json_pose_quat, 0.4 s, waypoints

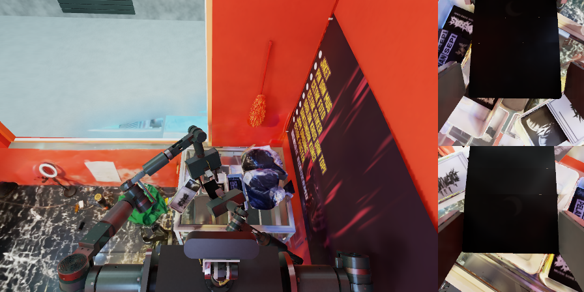R 395 -1 153, 55 31 -77, 50 -87 1, 62. L 464 38 165, -40 -24 -88, -50 87 -1, 71. Camera -100 19 1291, 57 -2 -82, 0 -100 3
{"right": {"position": [0.395, -0.001, 0.153], "rotation": [0.084, -0.910, -0.244, -0.325], "gripper": 0.062}, "left": {"position": [0.464, 0.038, 0.165], "rotation": [0.232, 0.249, -0.938, 0.066], "gripper": 0.071}}

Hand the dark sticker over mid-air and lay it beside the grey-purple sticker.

{"right": {"gripper": 0.057}, "left": {"position": [0.467, 0.040, 0.173], "gripper": 0.074}}
